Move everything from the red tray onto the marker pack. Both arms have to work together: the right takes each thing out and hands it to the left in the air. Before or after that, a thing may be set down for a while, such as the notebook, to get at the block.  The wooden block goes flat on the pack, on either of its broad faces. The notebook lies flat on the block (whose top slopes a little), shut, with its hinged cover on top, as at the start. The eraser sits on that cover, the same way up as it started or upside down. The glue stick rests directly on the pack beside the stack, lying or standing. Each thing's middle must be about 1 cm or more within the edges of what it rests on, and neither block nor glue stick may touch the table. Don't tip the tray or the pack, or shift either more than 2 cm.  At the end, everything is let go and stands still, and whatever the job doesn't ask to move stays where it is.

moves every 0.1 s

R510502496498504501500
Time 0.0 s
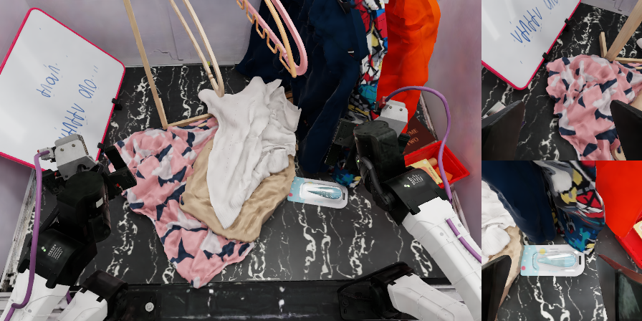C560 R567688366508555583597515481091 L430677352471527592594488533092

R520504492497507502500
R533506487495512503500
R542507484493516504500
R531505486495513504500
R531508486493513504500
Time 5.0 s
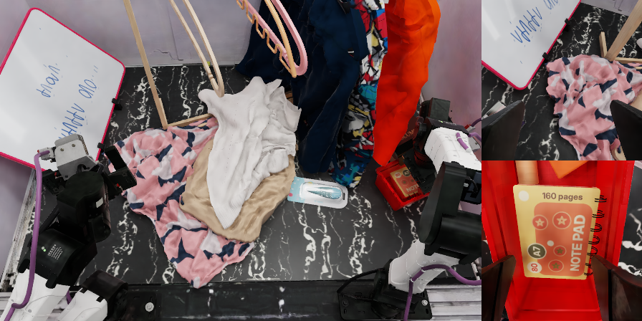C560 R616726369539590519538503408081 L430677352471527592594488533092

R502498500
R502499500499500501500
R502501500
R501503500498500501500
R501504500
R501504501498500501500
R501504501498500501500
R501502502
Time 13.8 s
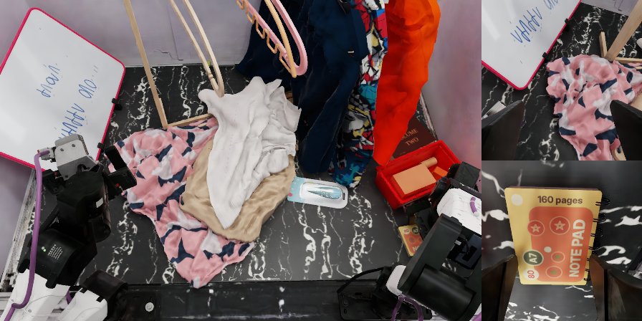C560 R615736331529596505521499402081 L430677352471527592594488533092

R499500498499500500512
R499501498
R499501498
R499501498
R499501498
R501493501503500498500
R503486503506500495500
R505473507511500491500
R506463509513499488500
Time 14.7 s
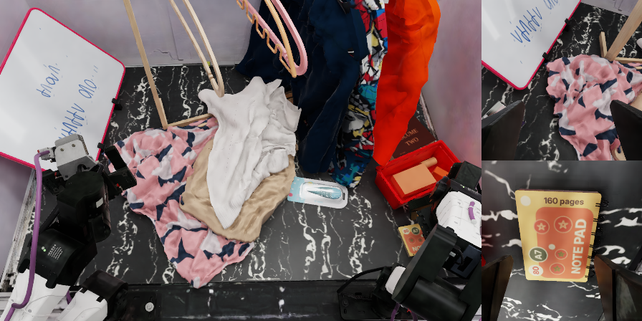C560 R616732333534593511521504402087 L430677352471527592594488533092

R505453511512498486500
R504447513510498485500
R502442523507496486467
R502440531505495486467
R501451537503495490475
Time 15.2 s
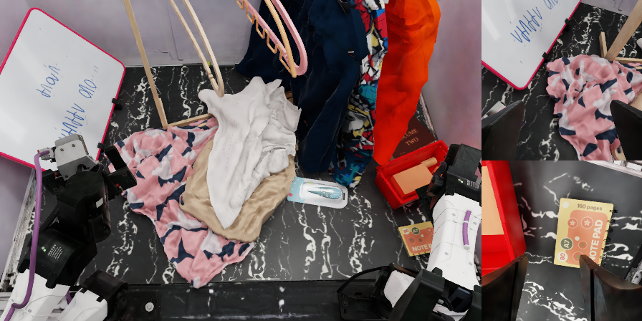C560 R617713341548584525530511405055 L430677352471527592594488533092

R501464539501495493500
R502476532500497496500
R502483536500497499500
R502485541502497500500
R501487543503497501500
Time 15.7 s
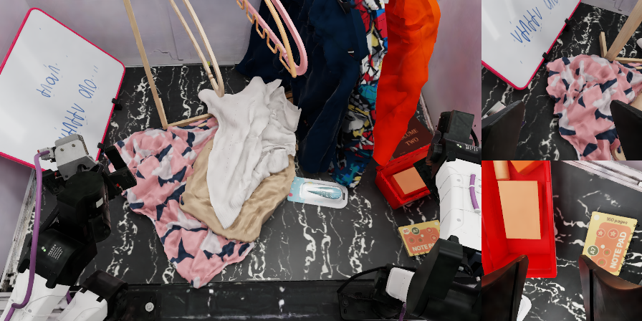C560 R617708354549584525536508407055 L430677352471527592594488533092

R500495544504497503500
R499499543505497504500
R499501541506498504500
R497504538507498505500
R496503534508498505500
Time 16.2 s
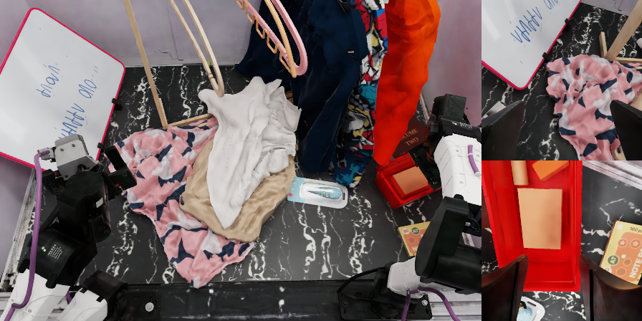C560 R617712363545586523537505407055 L430677352471527592594488533092

R496502530508498505500
R496501528508498504500
R497497526508498503500
R497497523508498502500
R497497521507499502500
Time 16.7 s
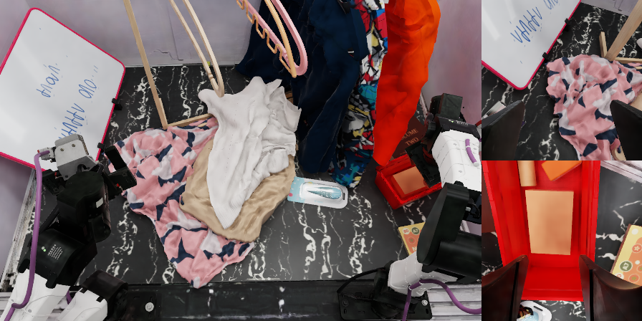C560 R617716367542588523537507407055 L430677352471527592594488533092

R497499519507499502500
R496501517506499502500
R496501516506498502500
R496500514506498502500
R496500512505498502500
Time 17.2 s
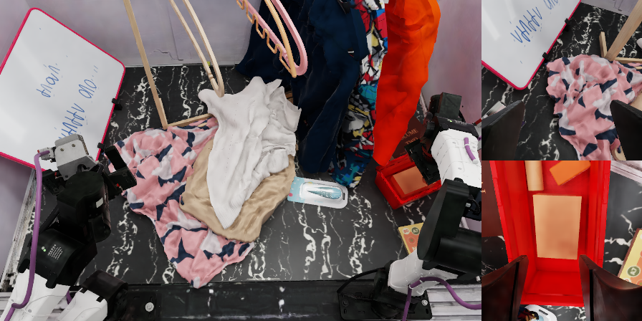C560 R617717369542587525536510407055 L430677352471527592594488533092

R495500510504498502500
R495500509504498502500
R495500509503498502500
R495500508503498502500
R496500507503499502500
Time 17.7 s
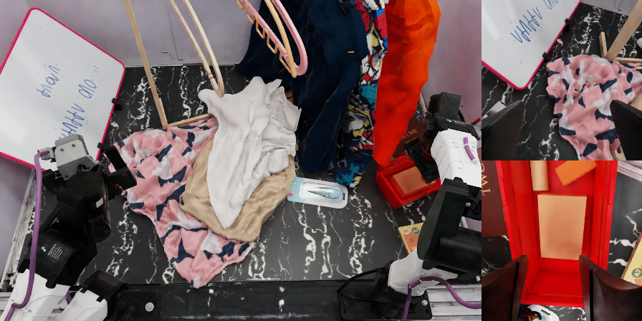C560 R617717371541587527537511408055 L430677352471527592594488533092

R497500506502499502500
R499500503
hold
hold
hold
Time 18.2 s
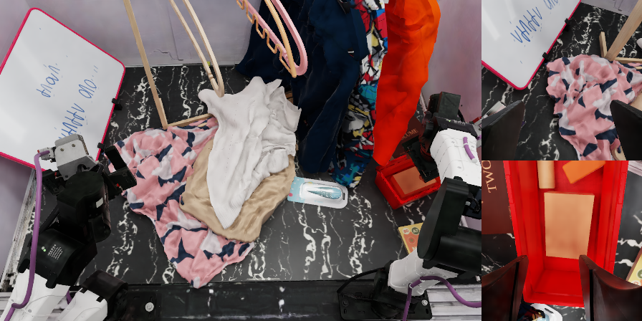C560 R616717372539587529538513408055 L430677352471527592594488533092

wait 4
R500503500
R499507500498500501500
R499514499496500502500
R499520498495500503500
R498523497494500503500
R498522497494500503500
R498517497495500502500
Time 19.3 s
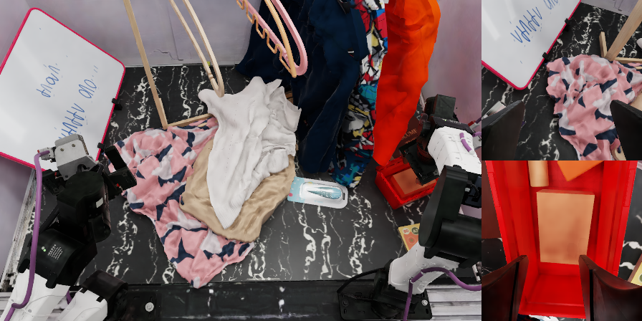C560 R616724371537590523538508408055 L430677352471527592594488533092

R498516496495500502500
R498513496496500502500
R498510497497500501500
R499509497497500501513
R498507497498500501513
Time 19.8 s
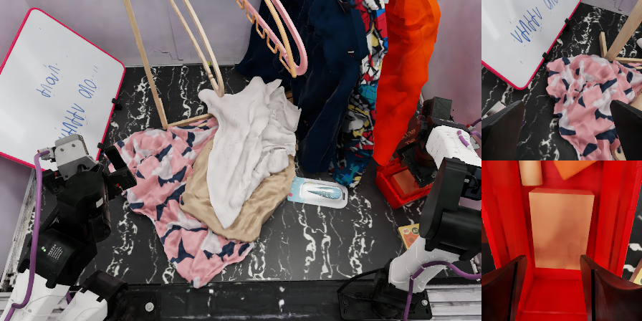C560 R615727371536591519537505407062 L430677352471527592594488533092

R499507497498501501511
R499507496497501501500
R499509495497501501500
R498510495496500501500
R498509495496500501500
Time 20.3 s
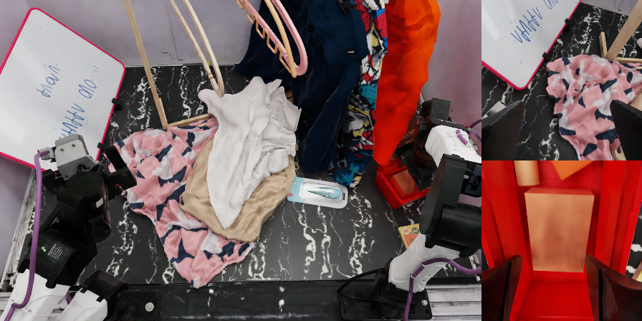C560 R615729371535592517537503407067 L430677352471527592594488533092

R498509495496500501500
R499507496497500501500
R499505496
R499503497
R499503497
R499502497
R499502497
R499503497
R499502497
R499502497
R499502497
R499501497
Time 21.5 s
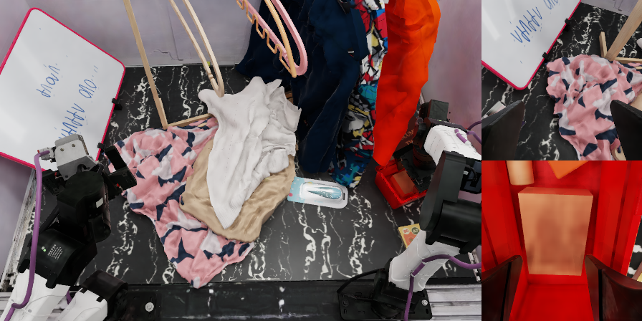C560 R615731370534593515537502407067 L430677352471527592594488533092

R499501498
hold
hold
R500503499499500500495
R500506499498500501495
R500506499498500501495
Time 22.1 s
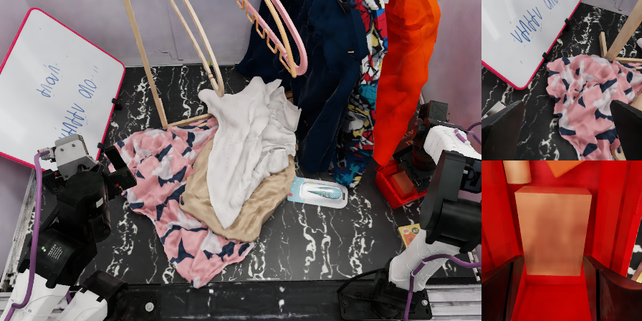C560 R615732369534593514537500407064 L430677352471527592594488533092

R500504499
hold
hold
hold
R500499501500500500484
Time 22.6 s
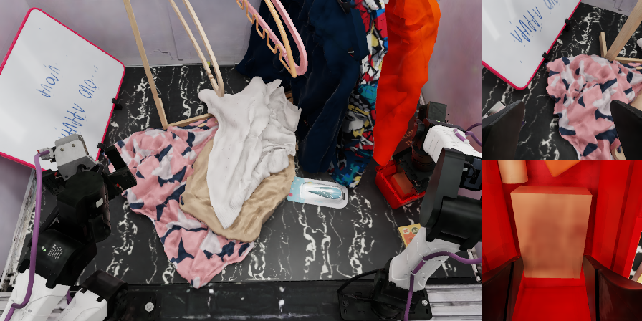C560 R615733369533593513537500407061 L430677352471527592594488533092

R500499501500500500484
R500499501500500500487
R500499501500500500488
R500499501500500500488
R501489502503500499490 L507504503499502497500
R501479503507500498490 L514508507499504493500
R502464504511500496490 L525513511498508488500
R502450506516500494490 L533517514497510484500
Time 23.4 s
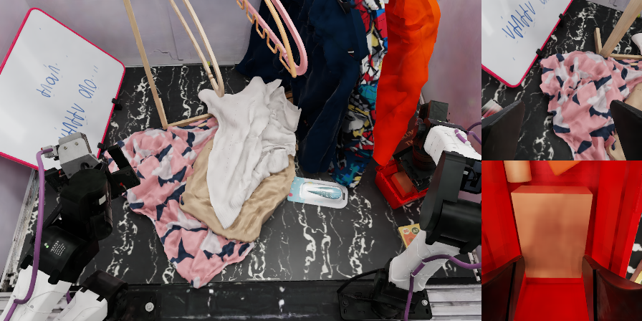C560 R615729370534592517537503407060 L433679354475530592594484530092

R502455505515500495490 L529514512498509486500
R501456500515501495490 L534516513498510484500
R500460494513502496490 L538517514498511481500
R499470493510502497490 L533513512499510483500
R495468484510503499490 L538514512498511481500
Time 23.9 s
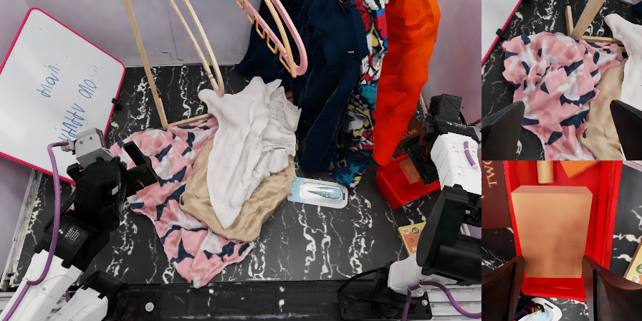C560 R615714370539586532537516409060 L444686358491539592593471522092

R492469477510504501490 L541513512498512479500
R492478478507504502490 L534508509499509482500
R488481473507504504490 L533509509498509483500
R483487470506504507490 L533506507499509482500
R480493467504504508490 L532506507499509483500
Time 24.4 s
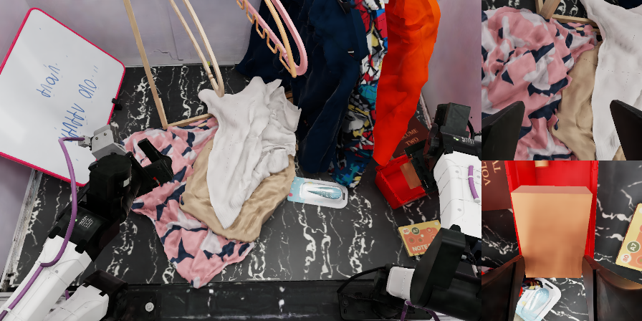C560 R610707361537585537534525409060 L455692361507545589588456515092

R473492467505502510490 L534505506499509482500
R467493470505500511490 L535505506498509481500
R463497471505498512490 L535504505498510481500
R458499474505496513490 L537504503498510481500
R454501478506494514490 L537502502498511481500
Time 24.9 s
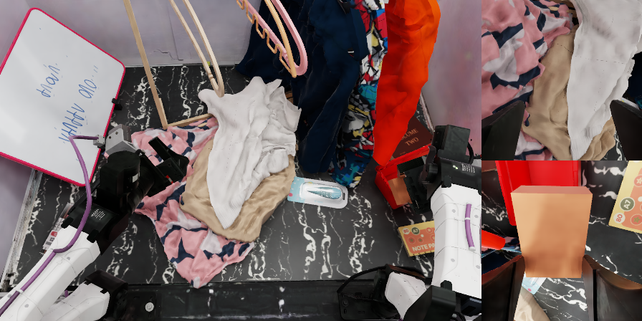C560 R599705350526587542531534411060 L465696363523547585580441511092

R453502481506494514490 L536500501498511481500
R452503484507493515490 L536499500497511480500
R451503486508492515490 L536498499497511480500
R453503488508492515490 L535497498497511481500
R452503491509491516490 L536496497497512480500
